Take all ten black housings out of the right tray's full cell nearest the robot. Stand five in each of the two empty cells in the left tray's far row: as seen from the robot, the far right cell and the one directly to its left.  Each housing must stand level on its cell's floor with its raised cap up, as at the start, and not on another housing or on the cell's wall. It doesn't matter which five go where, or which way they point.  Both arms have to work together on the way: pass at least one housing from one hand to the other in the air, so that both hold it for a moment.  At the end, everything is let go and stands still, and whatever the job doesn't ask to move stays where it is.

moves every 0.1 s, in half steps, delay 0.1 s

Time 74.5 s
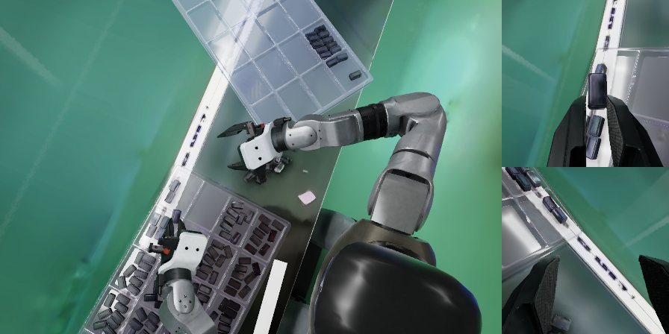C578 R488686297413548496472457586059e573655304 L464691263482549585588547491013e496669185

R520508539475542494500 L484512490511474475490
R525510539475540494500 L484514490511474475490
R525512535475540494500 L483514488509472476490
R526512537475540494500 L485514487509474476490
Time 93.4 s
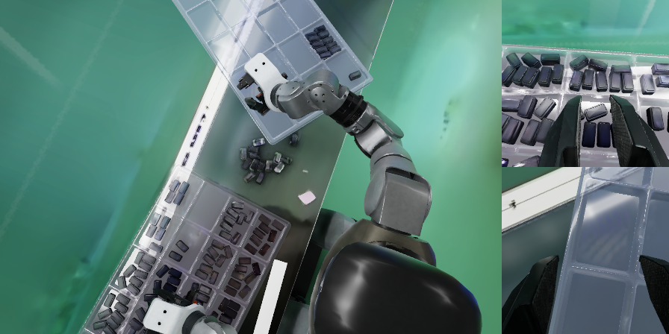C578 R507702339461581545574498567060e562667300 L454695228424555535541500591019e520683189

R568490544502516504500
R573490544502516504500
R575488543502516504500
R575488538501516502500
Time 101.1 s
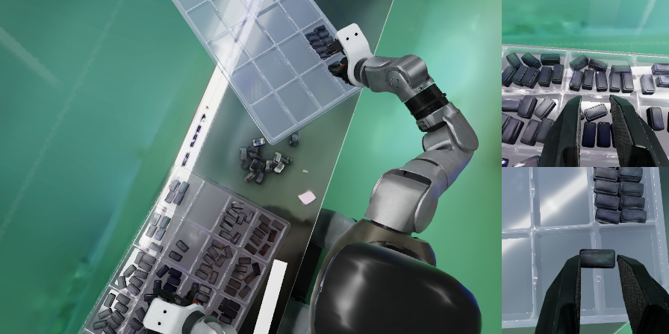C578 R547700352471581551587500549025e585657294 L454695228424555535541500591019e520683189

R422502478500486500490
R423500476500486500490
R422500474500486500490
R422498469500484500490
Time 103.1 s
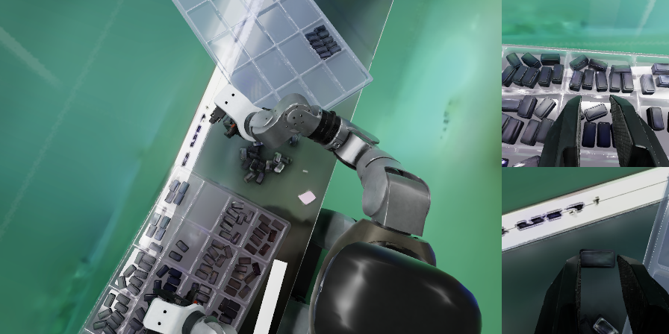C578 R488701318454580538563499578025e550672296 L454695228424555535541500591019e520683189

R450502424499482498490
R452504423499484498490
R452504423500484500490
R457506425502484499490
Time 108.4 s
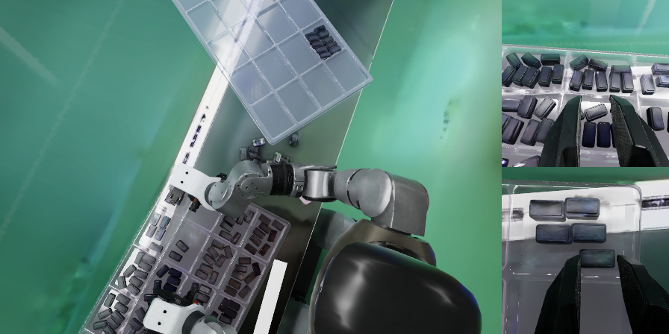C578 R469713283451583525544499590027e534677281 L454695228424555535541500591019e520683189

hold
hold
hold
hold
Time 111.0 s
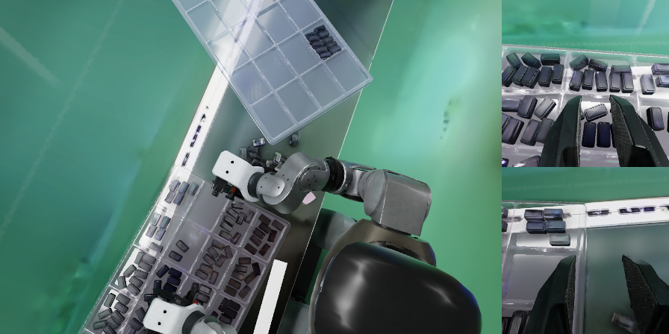C578 R483696288433566533544499590033e553681282 L454695228424555535541500591019e520683189

hold
hold
hold
hold
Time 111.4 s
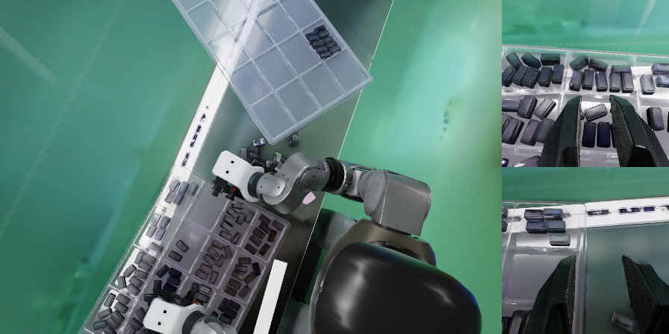C578 R483696288433566533544499590033e553681281 L454695228424555535541500591019e520683189

hold
hold
hold
hold
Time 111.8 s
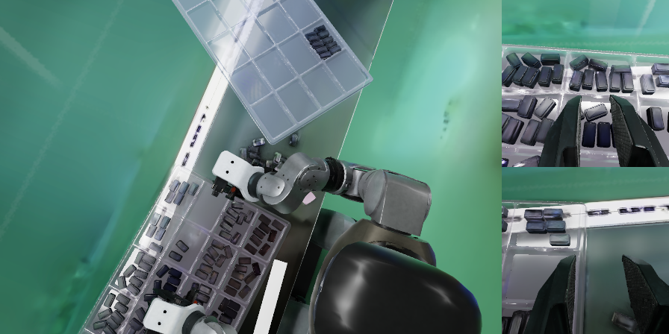C578 R483696288433566533544499590033e553681281 L454695228424555535541500591019e520683189

hold
hold
hold
hold
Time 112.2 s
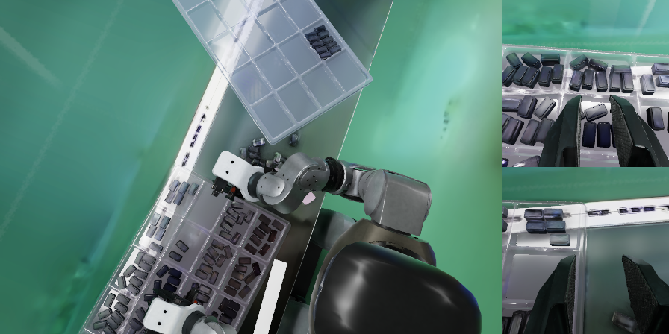C578 R483696288433566533544499590033e553681281 L454695228424555535541500591019e520683189

done
